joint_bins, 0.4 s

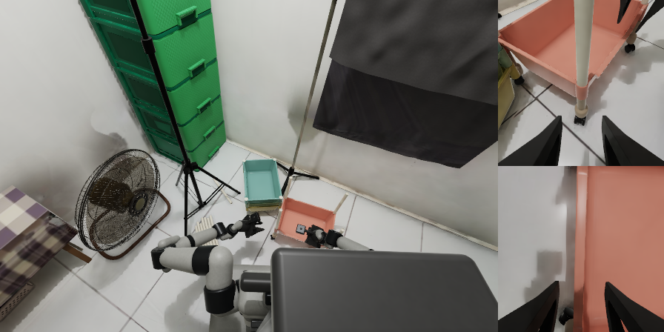R joints -23 83 -55 -129 13 31 -25, 336 -233 167, 22 26 -94, 94 -30 14, 39. L joints -33 58 -68 -110 32 -2 -22, 371 16 218, 22 -84 -49, -97 -26 1, 34. Camera -116 65 1346, 62 2 -78, 4 -100 0

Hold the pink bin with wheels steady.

done
